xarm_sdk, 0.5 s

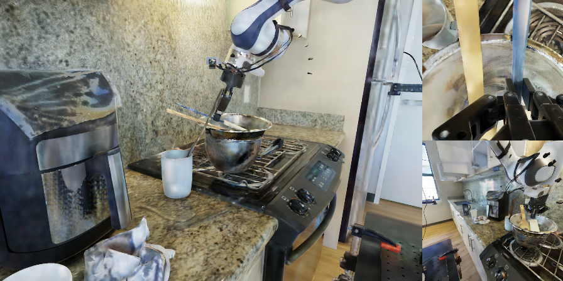R 661 -183 211, 31 18 -93, 54 -84 2, 15. Camera 209 551 355, 52 -81 -25, -84 -55 2
arm.set_servo_cartesian([660.7, -182.6, 211.2, 178.9, -21.0, 32.9])
arm.set_gripper_position(141)

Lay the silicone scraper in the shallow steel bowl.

arm.set_servo_cartesian([663.8, -187.2, 211.8, 177.6, -22.0, 32.9])
arm.set_gripper_position(3)
